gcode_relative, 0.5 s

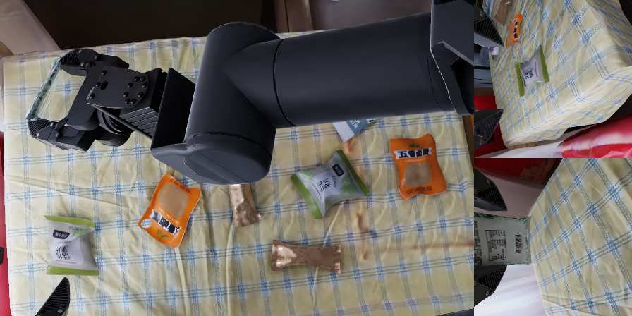R 407 240 88, 35 62 -70, -87 49 1, 70. L 206 271 82, 63 -37 -68, 50 86 0, 79. Camera 154 38 923, 19 -2 -98, -10 -99 0

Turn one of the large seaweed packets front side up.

T1 G91 G1 X6.6 Y1.1 Z-10.3 A-1.0 B-0.5 C-0.3 S67.3
T2 G91 G1 X0.0 Y0.0 Z0.0 A0.0 B0.0 C0.0 S80.3
